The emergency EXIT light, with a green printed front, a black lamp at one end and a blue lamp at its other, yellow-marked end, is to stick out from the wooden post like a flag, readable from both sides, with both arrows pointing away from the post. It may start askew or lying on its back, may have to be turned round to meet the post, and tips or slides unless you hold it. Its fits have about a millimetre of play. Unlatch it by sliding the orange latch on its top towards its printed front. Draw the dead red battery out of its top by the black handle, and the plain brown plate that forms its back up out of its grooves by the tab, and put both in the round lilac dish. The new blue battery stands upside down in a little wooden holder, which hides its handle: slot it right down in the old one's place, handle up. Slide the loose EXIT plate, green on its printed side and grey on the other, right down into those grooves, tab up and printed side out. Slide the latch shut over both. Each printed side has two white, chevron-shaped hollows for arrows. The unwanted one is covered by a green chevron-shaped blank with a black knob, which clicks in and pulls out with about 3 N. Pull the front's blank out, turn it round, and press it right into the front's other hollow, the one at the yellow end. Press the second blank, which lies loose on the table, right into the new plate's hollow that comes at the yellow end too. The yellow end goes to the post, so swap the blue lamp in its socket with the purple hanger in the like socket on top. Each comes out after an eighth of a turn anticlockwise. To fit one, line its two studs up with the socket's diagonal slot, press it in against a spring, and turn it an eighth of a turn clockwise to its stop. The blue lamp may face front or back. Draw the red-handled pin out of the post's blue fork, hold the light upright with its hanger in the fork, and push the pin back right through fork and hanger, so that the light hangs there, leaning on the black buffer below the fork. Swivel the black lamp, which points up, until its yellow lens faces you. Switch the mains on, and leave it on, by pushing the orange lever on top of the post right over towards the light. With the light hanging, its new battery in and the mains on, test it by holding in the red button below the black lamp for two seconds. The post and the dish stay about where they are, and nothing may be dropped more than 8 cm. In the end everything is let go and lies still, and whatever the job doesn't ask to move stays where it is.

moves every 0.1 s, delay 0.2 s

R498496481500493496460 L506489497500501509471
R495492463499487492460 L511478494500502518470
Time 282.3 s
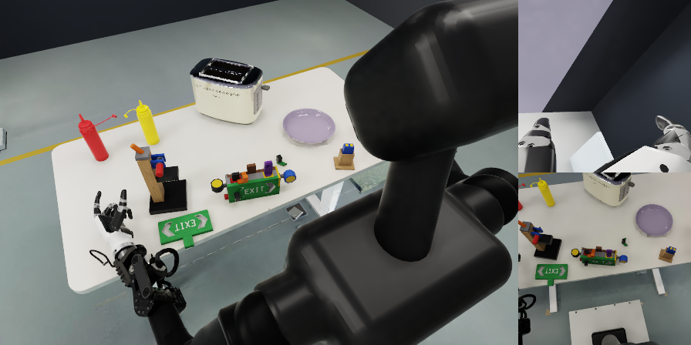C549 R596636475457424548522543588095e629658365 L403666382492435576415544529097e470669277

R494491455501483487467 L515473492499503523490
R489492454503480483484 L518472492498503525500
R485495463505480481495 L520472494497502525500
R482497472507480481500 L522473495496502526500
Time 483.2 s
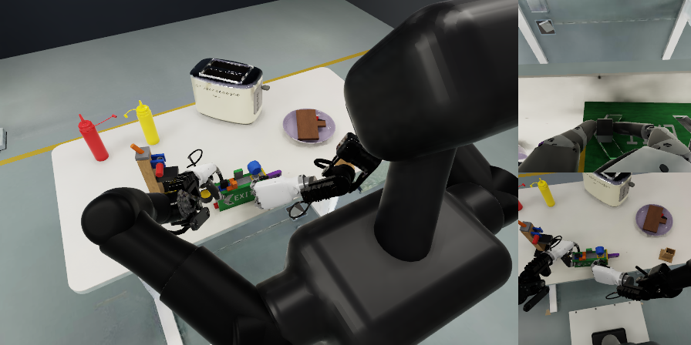C549 R508690393478585547410501457014e581604391 L478689396560580511485498599048e451599313

R497499502499502500492
R497499502
hold
R498500503
R497500506
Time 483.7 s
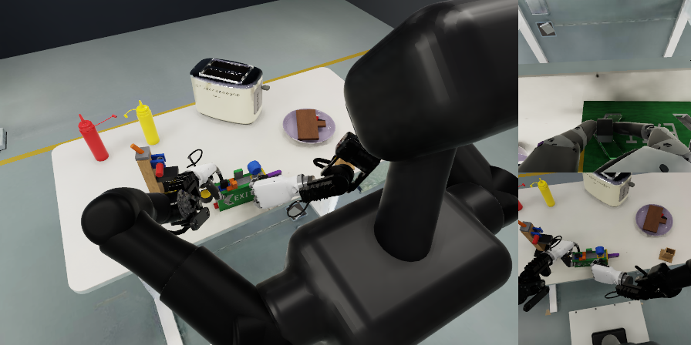C549 R507690393479586547409501458014e580604391 L478689396560580511485498599048e451599313

R496499508
R497499510
R498498509 L502500499
R497498511 L503501499
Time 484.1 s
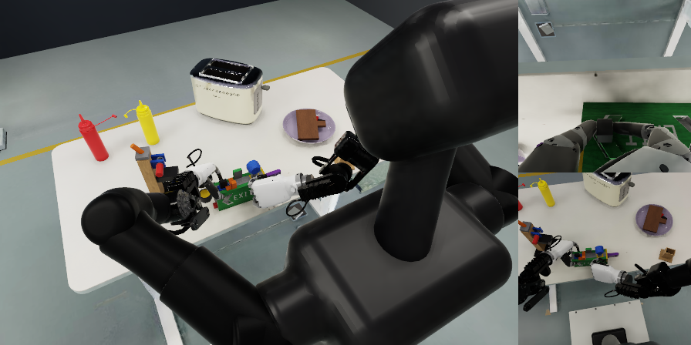C549 R507690394479586546410501457014e580604391 L477689397559580512484498599048e451599313

R497498513 L503501499
R498498513502502501492 L504501498
R499498511502502501492 L505502497
R499498510502502500492 L505502497
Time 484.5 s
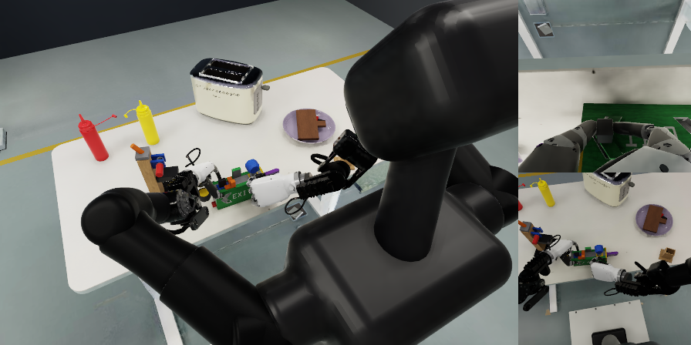C549 R506690395479587545410500456014e580604391 L476688397559580513483497599048e451599313

R500497510502502500492 L505502497
R500497510502502501492 L505502497
R500497510502502501492 L505502496
R500497510502502501492 L505502496
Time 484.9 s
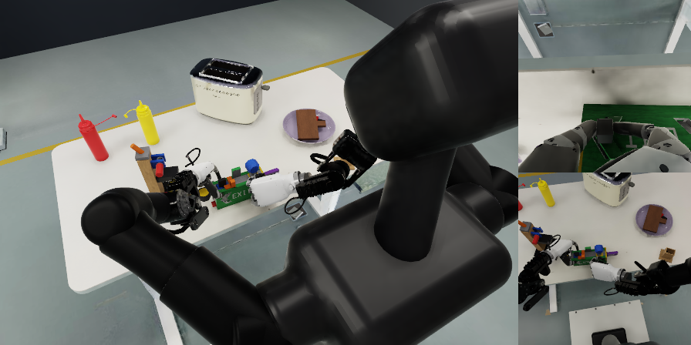C549 R505691395479587545410501456014e580605391 L476688397559580513483497598048e451599313

R500497510502502501492 L505502497
R500497510502502501492 L506502497
R500497510502502501492 L506502497
R500497510502502501492 L505502497
R500497510502502501492 L505502497
R500497510502502501492 L505502497
R500497510502502501492 L505502497
R501497506502502501492 L505502497
R502497503502502501492 L505502497
R503497501502502500492 L505502497
R503497500 L504502497
R503498499 L503502498
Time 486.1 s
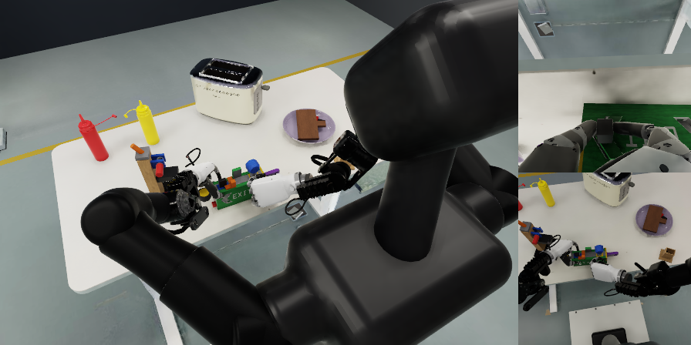C549 R506690394479586546410501457014e580605391 L477688397559580512484497599048e451599313

R502498498 L502501499
R502498499
hold
Re504503502
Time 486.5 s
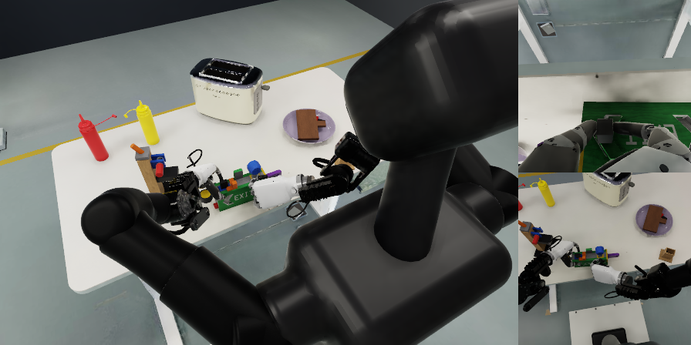C549 R507690393479586547409501458014e580604391 L478689396560580511485498599048e451599313

Re504504502
hold
hold
hold
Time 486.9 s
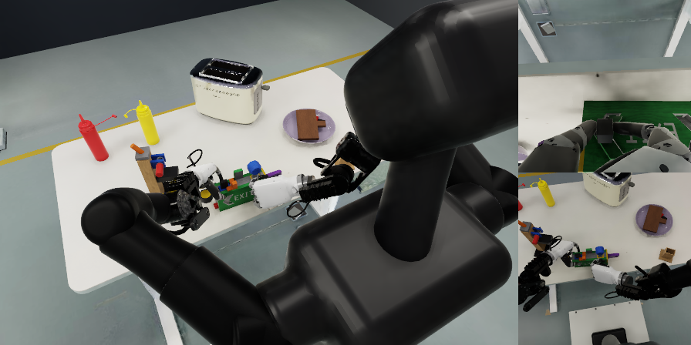C549 R507690393479586547409501458014e581605391 L478689396560580511485498599048e451599313

R499499500
R499497500
R498497502
R498498503
R497499506
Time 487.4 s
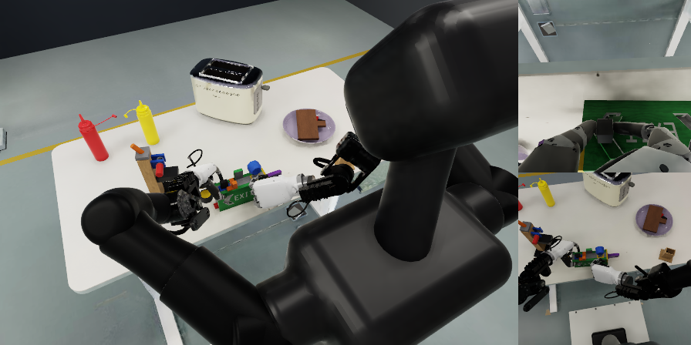C549 R507689393480586547409502458014e581605391 L478689396560580511485498599048e451599313

R496498508
R497498508
R498498507
R498498507
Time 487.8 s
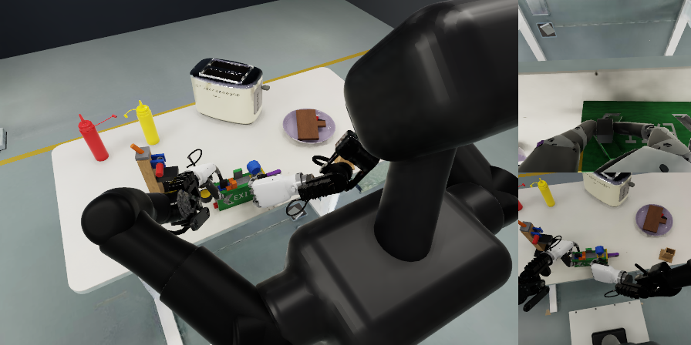C549 R507690394479586546410501457014e581605391 L478689397559580511484498599048e451599313

R498498506
R499498506
R499498506 L502500499
R499498506 L502500499
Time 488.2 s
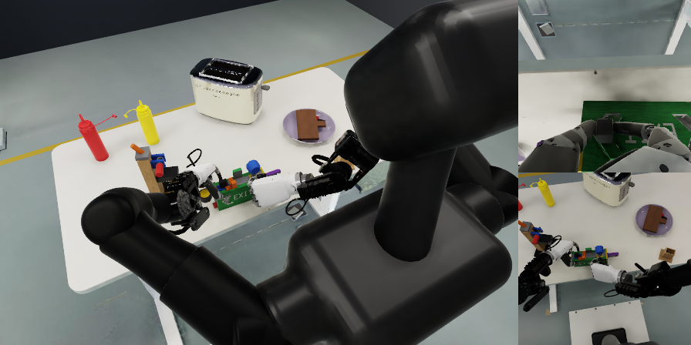C549 R506690394479586546410501457014e581605391 L477689397559580512484498599048e451599313

R499498506 L502501499
R499498506 L502501499
R499498506 L502500499
R499498506 L502500499
R499498506 L502500499
R499498506 L502500499
R499498506 L502501499
R501499502 L502501499
R503500498 L502500499
R502500497
R501501499
R500503500
R499503501
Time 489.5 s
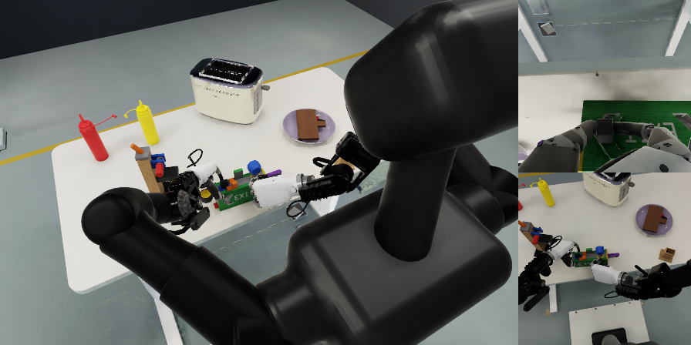C549 R507690393479586547409501458014e581605392 L478689396559580511485498599048e451599313

R499502503
R498501506
R497500508
R498499509
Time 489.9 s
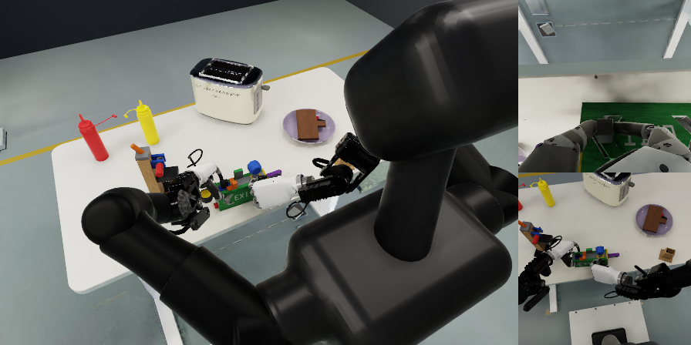C549 R507691393479586546409501458014e581606392 L478689396559580511485498599048e451599313

R499499508
R499498507
R500498507
R500498507
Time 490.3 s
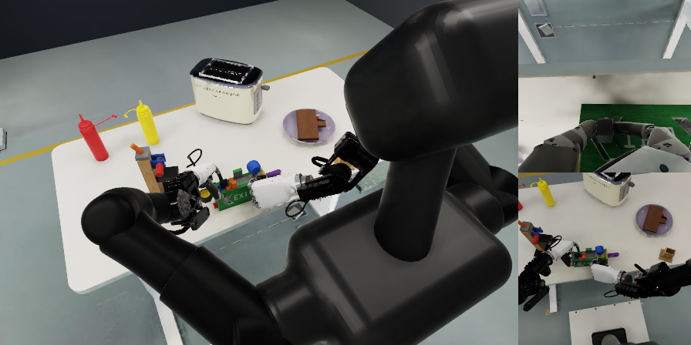C549 R506691393479586546410501457014e581606391 L478689397559580511484498599048e451599313

R499498507
R500498507
R500498507
R499498507
R500498507
R500498507
R500498507
R500498507
R499498507
R502498504
R504497500
R504497499
R502497501
R502498502
R501499503
